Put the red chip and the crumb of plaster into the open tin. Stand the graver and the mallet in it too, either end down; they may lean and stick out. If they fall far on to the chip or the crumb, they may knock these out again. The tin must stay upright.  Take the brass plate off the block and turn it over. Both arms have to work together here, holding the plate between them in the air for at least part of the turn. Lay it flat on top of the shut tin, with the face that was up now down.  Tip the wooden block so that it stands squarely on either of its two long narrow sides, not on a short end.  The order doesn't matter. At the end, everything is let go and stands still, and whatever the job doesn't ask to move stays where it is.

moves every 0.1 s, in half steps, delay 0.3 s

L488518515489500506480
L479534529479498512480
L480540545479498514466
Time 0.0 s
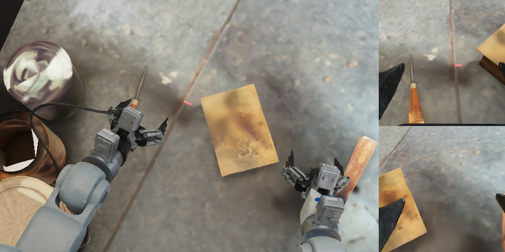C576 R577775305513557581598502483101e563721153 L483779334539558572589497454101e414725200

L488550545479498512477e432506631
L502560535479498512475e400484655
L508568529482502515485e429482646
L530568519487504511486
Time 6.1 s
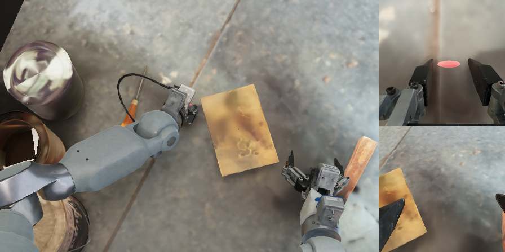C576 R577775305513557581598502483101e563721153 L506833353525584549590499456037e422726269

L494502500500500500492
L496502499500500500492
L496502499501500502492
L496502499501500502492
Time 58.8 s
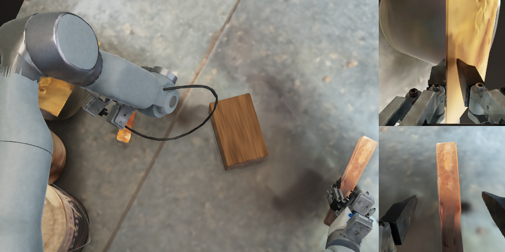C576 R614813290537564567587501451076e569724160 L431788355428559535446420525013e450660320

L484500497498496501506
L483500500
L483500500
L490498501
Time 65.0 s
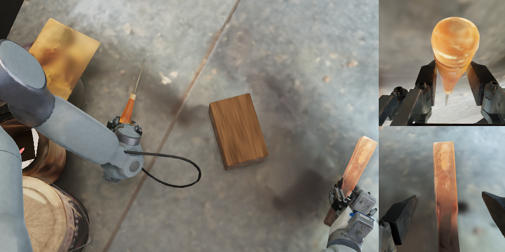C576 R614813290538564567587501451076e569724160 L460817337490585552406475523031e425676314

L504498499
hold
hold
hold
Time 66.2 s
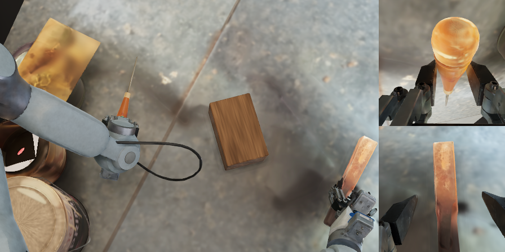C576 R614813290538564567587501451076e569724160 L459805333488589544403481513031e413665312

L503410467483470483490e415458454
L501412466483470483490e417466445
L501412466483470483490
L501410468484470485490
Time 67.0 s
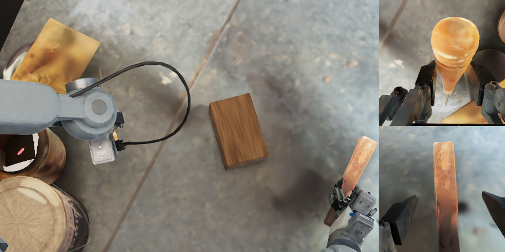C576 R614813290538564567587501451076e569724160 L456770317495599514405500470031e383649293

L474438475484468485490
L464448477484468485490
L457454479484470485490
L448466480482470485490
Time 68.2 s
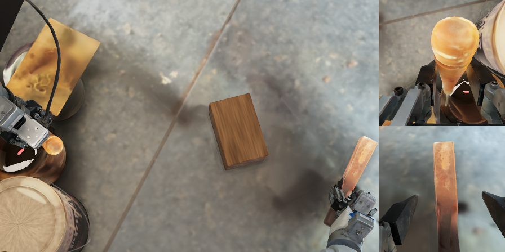C576 R614813290538564567587501451076e569724160 L430746303527595484443502418031e359655243

L466498495494486496490
L475498494494488496490
L479498495494490496490e499482490
L483500495496494495490e500476494
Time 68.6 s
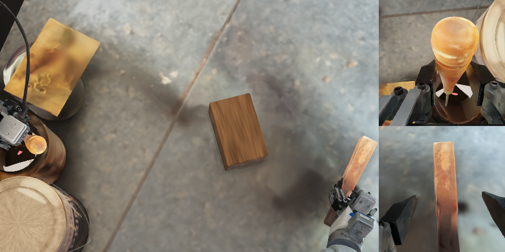C576 R614813290538564567587501451076e569724160 L423745302532593482450500413031e358653238

L482502496497494497490
L483500495495492498490
L483498495495492498490
L486500497497494499490
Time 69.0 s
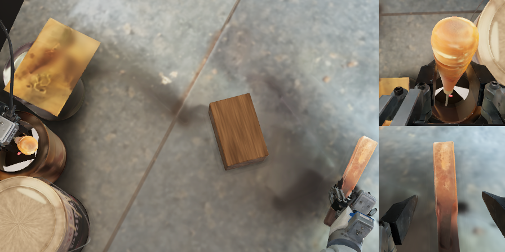C576 R614813290538564567587501451076e569724160 L420745301535592481455499411031e358652235

L493500498e500484500
Le499484504
hold
hold
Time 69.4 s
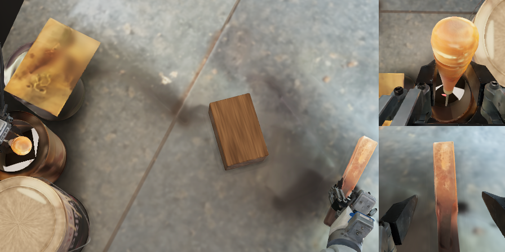C576 R614813290538564567587501451076e569724160 L417745300537591481458498409031e358651234

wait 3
L494518502
L491536503
L482554502
L478564504
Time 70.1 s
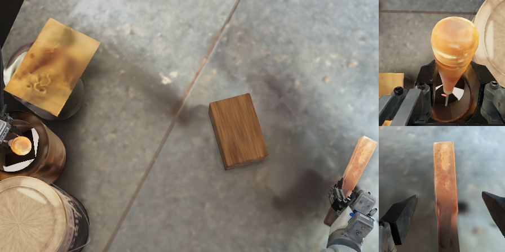C576 R614813290538564567587501451076e569724160 L418745301538591481458499409031e358649235

L476568504e504486541
L474568505e505488543
L474568505
L474568505
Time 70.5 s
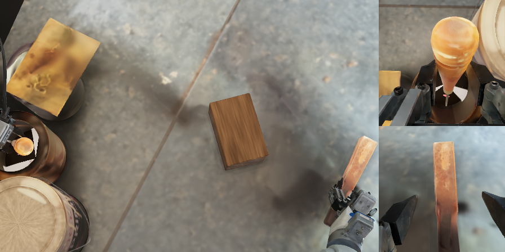C576 R614813290538564567587501451076e569724160 L415757302538591481458499409031e358649240

L473568503
L473570503
L472570504
L473564503
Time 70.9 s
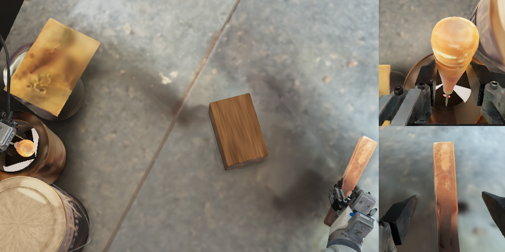C576 R614813290538564567587501451076e569724160 L411770304538591481458499409031e360648249

L479542501
L483534500
L484536504
L485536501
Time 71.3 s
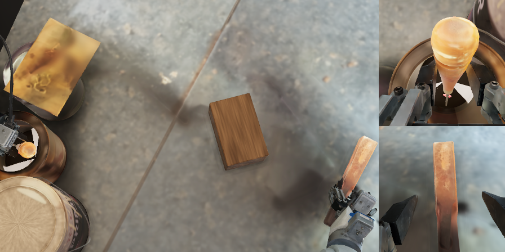C576 R614813290538564567587501451076e569724160 L408782305538591481458498409031e361650257

L485530499
L489518498
L491514499
L494514500
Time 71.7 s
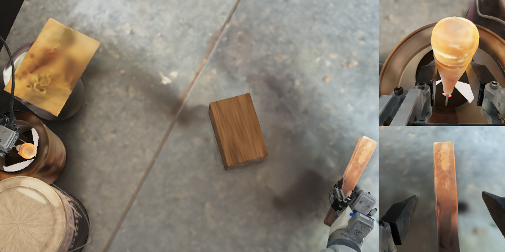C576 R614813290538564567587501451076e569724160 L406788306538591481458498409031e363651262

L494516500
L494516500
L494516500
L493514498
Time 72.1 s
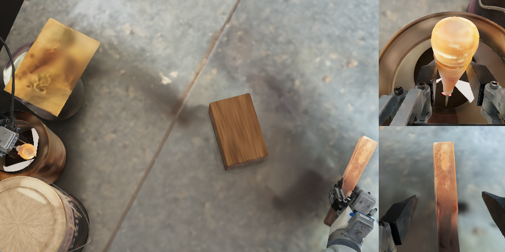C576 R614813290538564567587501451076e569724160 L405791306537591481458498409031e364652264

L495508498498500501517
L497504497498500501517
L499502498500500500515
L497500499500500500505
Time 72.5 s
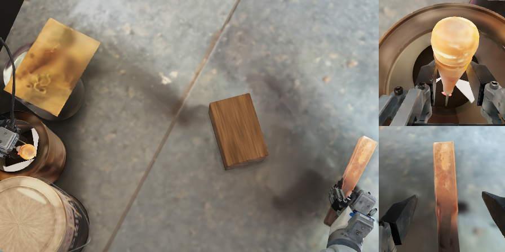C576 R614813290538564567587501451076e569724160 L404793307537591481458498409032e364653266

L497500497
L497502497
hold
hold
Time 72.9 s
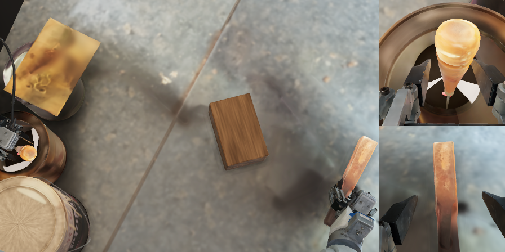C576 R614813290538564567587501451076e569724160 L404793307537591481458498409047e365653266

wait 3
R501514502
R499530503
R495546504501500502495
R493554505501500502495
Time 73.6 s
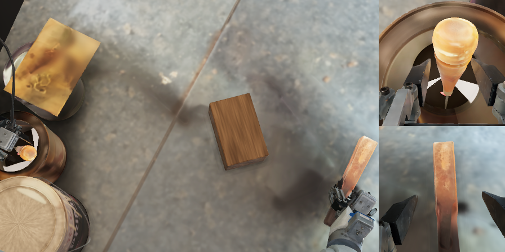C576 R615814290538564567587500451076e569724161 L404793306537591480458498409047e365653266

R500552506500500500490
R501548510500500500492
R504540516500500500490
R504534518498500501494
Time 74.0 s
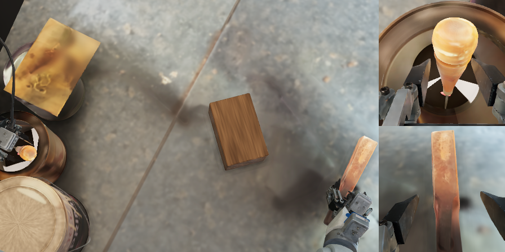C576 R614823291538564567587501451070e569727165 L404793306537591480458498409047e365653266

R502518512500500500460
R500506506500500500460
R496502501500500500460
R496502501500500500465
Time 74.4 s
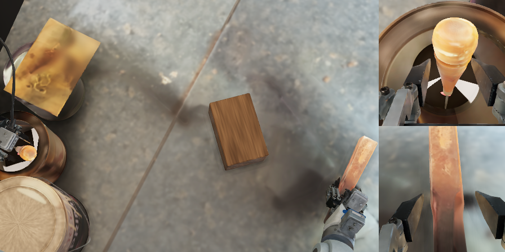C576 R616829294538563567587501450051e568729170 L404793306537591480458498409047e365653266

R496502501500500500464
R496502501500500500464
hold
hold
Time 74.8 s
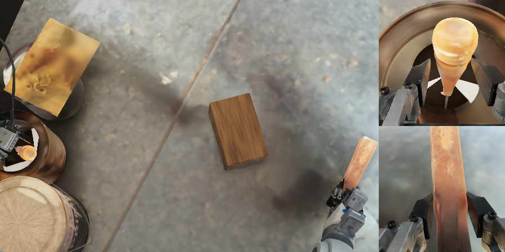C576 R616829294538563567587501450036e568729170 L404793306537591480458498409047e365653266

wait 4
R499482498
R499464498
R503434501
R511410507
R512412510
R509426507
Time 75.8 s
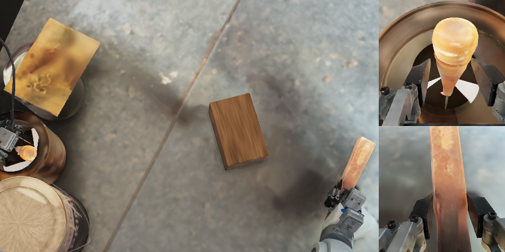C576 R614825292537565566587500450036e568728168 L404793306537591480458498409047e365653266

R508456504
R508476506
R508486504
R510488503
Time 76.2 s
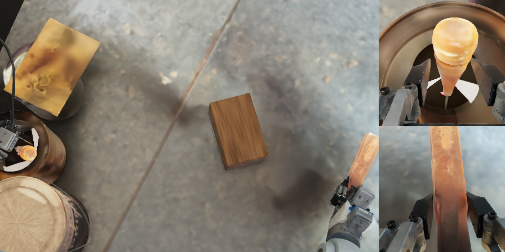C576 R614813293537564567587501451036e569725163 L404793306537591480458498409047e365653266

R510488503
R510488503
R507490502
R503494501
hold
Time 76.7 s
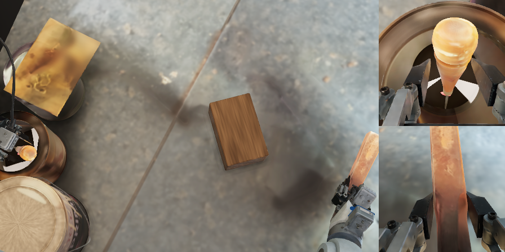C576 R615813293538564567587501450036e570725163 L404793306537591480458498409047e365653266

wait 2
R485492505501496502490 L493482505
R469486509503494503490 L486466507
R448480514505490502490 L483446517
R434480517508488504490 L485436518
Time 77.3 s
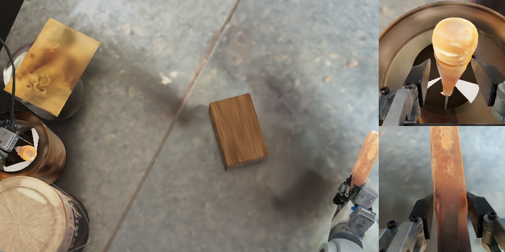C576 R615811294538564567587501451036e570725162 L403793306537591479458497409047e364653265

R434480517508488504490 L493428517503500497506
R443482514505490502490 L501424515503500497506
R451484511505490502490 L507428513
R446482515505490502490 L527436516502500499506
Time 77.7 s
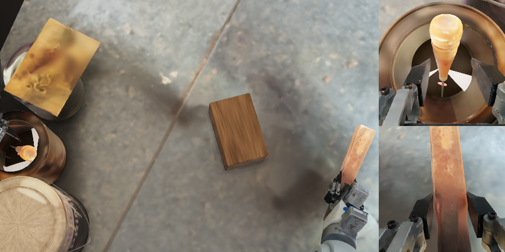C576 R605807296532561573590505457036e569724160 L398781307537591479458496409049e362650258

R441482515505490502490 L547440517500502500506
R453486512505492502490 L544454516
R449484512505490502490 L546466515502502499505
R440480515505488502490 L554472515
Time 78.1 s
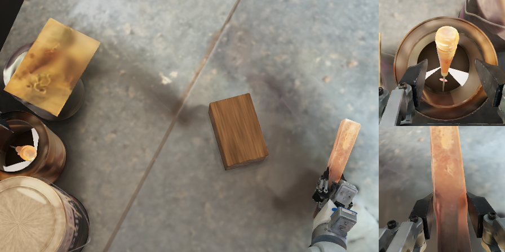C576 R596803299527559577592507463036e568723158 L402769309536591479457496410057e360649252

R426476520508486504490 L571470519501504497506
R430474519508488504490 L571472519
R430476517508486504490 L568474518500504500506
R428474517508486506490 L567474516
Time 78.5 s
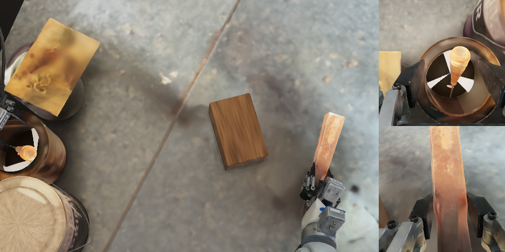C576 R585799302520556581595510470036e568723157 L412763312536591479456496410062e360650253

R429476515508486506490 L570472517500504500505
R428474513508484504490 L568474518500506500500
R427476511510484503490 L571474519500506500505
R430474512510484505490 L567476516500506500500
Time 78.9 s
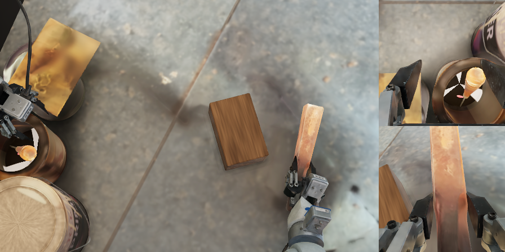C576 R573794305511551585597514479036e568722156 L425759315535591477455495411068e362651259

R429478509510482505490 L567476516500506500505
R429474510510480505490 L566476517501506502500
R429476509510480505490 L567476516499508503500
R429474509512480504490 L567476516498510501500e526520550
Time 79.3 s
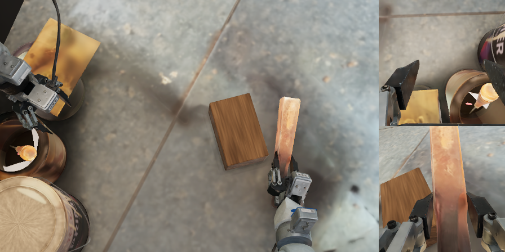C576 R559789307500545589598517491036e568722156 L438755318533591475451494413073e365652268

R431472508514478503490 L566478519498510501500e531522551
R432474507513478506490 L564482518499508503500
R434478505513476506490 L566482517499510504500
R431476503515476505490 L564480519499512504500
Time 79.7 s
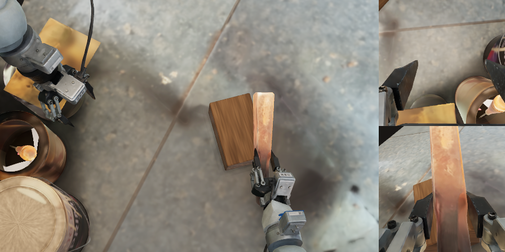C576 R545784308486537592598521507036e570721156 L451751321530591472445492417075e371654278

R435478502515476505490 L564480519497512503500
R432478501515474505490 L562482520497512503500
R435478502514474503490 L565482521498514505500
R433478503515476505490 L567482521498514505500e567480561
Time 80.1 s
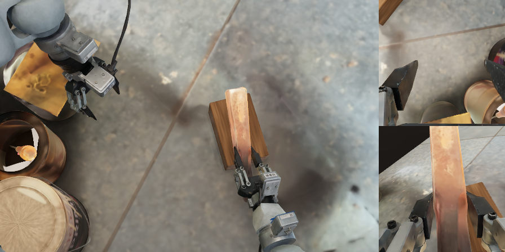C576 R532778308469527591594523525036e573722159 L464748323524592468439488422075e380656290

R433478503515476505490e497516529 L565482521499514504500e570472560
R437482501513476506490 L554486519498512505500
R459488504508486504490 L534490511497508503500
R467490503507488502490 L529492511499506503500
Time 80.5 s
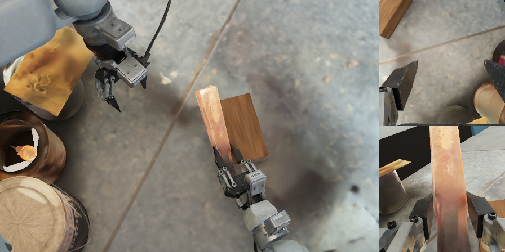C576 R519773308453516587587523544036e575723163 L478745327517592464431485429075e392656302

R462488501508486504490 L531490510499506503500e544466527
R465488502508488504490 L535490509499508503500e548458527
R472492504505490502490 L520492514501506504500
R480496503503494501490 L512496509
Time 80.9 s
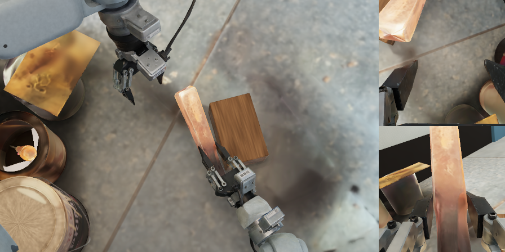C576 R511770308443510582581522554036e575725166 L486743328513591461427482434075e402653308

R484494504503496501490 L512494504498502501500
R484494502503494501490 L513494502e527464511
R482494502504494501490 L516494503498502501500e532456512
R484494504505496502490 L507494508501504504500
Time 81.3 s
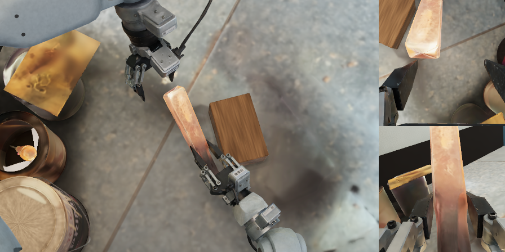C576 R508769308440507580579521558036e575726169 L489742330510591461425481436075e409647312

R481496500503494503490 L512496509
R485498501 L512496504500502500500
R491498503 L505496502e517476505
R492498503 L502496499e513476502
